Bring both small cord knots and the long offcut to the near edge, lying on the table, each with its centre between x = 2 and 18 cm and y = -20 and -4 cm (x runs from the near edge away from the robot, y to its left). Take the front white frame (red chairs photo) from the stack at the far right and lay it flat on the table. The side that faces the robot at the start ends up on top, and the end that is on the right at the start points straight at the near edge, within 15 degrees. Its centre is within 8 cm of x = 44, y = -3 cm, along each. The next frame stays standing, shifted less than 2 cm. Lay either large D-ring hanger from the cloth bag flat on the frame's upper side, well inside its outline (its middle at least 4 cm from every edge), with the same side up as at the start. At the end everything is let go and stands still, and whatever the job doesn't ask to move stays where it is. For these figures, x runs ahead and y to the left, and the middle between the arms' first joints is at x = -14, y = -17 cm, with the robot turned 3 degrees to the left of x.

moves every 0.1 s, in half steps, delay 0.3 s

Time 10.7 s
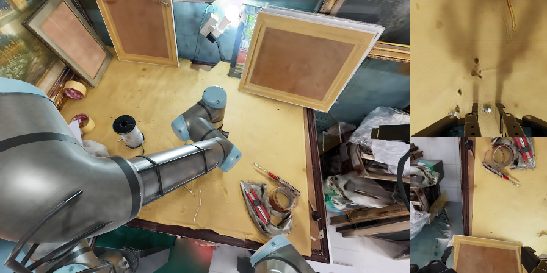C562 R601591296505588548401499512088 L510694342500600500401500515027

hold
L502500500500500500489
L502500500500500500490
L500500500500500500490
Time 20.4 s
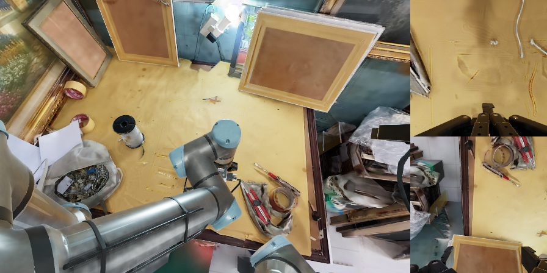C562 R601591296505588548401499512088 L517686308500600499401500515013

L515514605502500500508
L509510568502500500507
L505506539
L502504518
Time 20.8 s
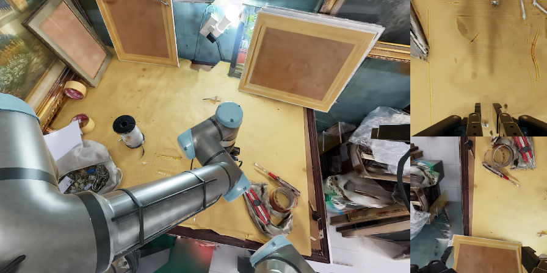C562 R601591296505588548401499512088 L520689326500600500401500515026

L501502508
L499502504
hold
hold
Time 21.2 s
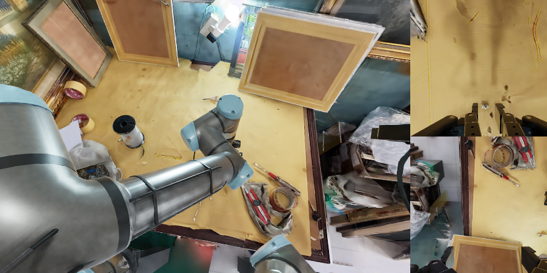C562 R601591296505588548401499512088 L520689329500600500401500515026

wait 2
L502510500
L502522500
L502530500
L502534498
L500530498
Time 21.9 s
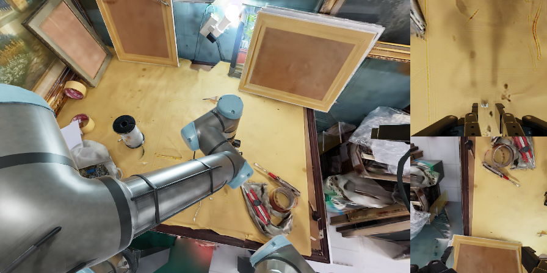C562 R601591296505588548401499512088 L520690330500600500401499515026

L500524498
L500516498
L500510498
L500506498
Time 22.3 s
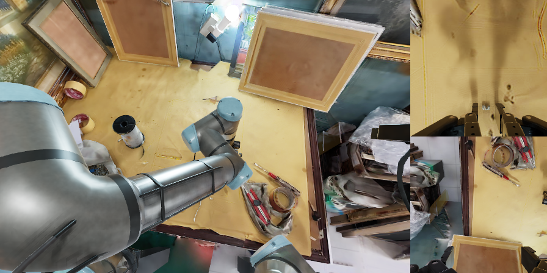C562 R601591296505588548401499512088 L520694330500600500401500515026

L500504498
L500502498498500500473
L500502498498500500473
L500500498498500500473
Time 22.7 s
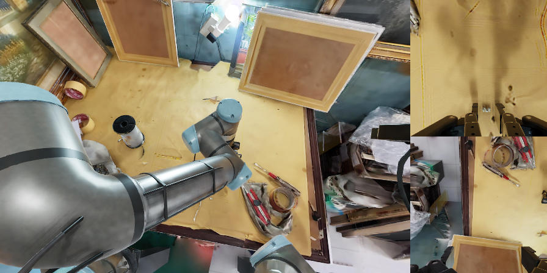C562 R601591296505588548401499512088 L520695330500600500401500515026

hold
L498500500500500500488
L498500500500500500490
L498500500500500500490
